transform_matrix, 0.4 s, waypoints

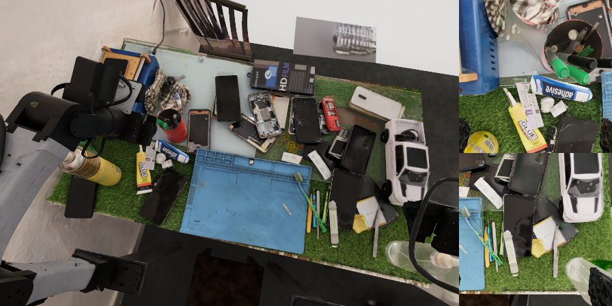R 273 -356 298, 45 0 -89, -3 -100 -1, 94. L 373 267 190, 36 -2 -93, -9 -100 -1, 93. Camera 183 -2 746, 28 5 -96, 19 -98 0
right matrix: 0.892 -0.026 0.451 0.273 -0.027 -1.000 -0.004 -0.356 0.451 -0.009 -0.893 0.298; gripper: 0.094
left matrix: 0.927 -0.090 0.363 0.373 -0.088 -0.996 -0.024 0.267 0.364 -0.010 -0.932 0.190; gripper: 0.093

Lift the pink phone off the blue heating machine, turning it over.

right matrix: 0.892 -0.026 0.451 0.273 -0.027 -1.000 -0.003 -0.356 0.451 -0.009 -0.892 0.298
left matrix: 0.943 -0.011 0.331 0.455 -0.012 -1.000 0.000 0.328 0.331 -0.004 -0.944 0.215; gripper: 0.094
